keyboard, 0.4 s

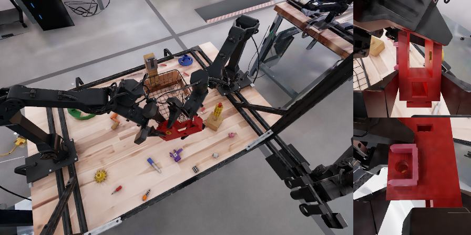R 4 538 251, -51 21 -84, 63 76 -19, 73. L -45 559 274, 80 57 -19, -15 -13 -98, 48. Camera 774, 1 87 50, 100 -1 0

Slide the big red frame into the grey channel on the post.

R> x52 L> x44
